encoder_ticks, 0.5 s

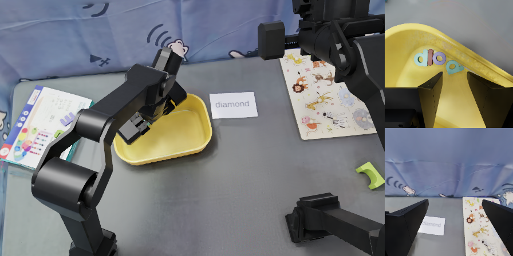R joints 1 71 73 -44 1 0, 354 -232 283, 75 -2 -66, -1 -100 2, 85. L joints -29 108 69 -46 -11 -63, 322 86 33, 17 12 -98, 56 -83 0, 39. Camera -22 42 784, 37 -7 -93, -16 -99 1
2055,2853,2878,1549,2064,2045,85,1718,3275,2837,1524,1924,1332,39

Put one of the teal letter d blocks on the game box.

2055,2853,2878,1549,2064,2045,85,1725,3302,2822,1565,1924,1330,33
